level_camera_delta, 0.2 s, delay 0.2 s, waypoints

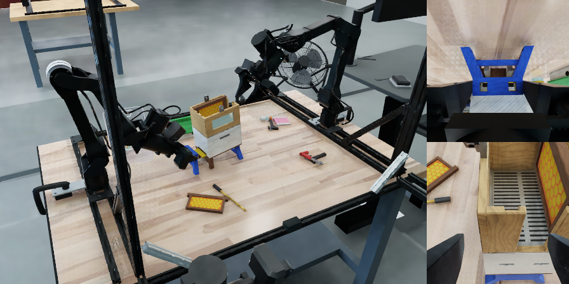R 99 498 1093, -62 68 -39, -53 0 85, 53. L -85 666 1012, 70 56 44, -53 0 85, 70. Camera 731, 0 52 85, 100 0 0

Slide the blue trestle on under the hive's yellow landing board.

R485510490500500500499 L500498501501499500489
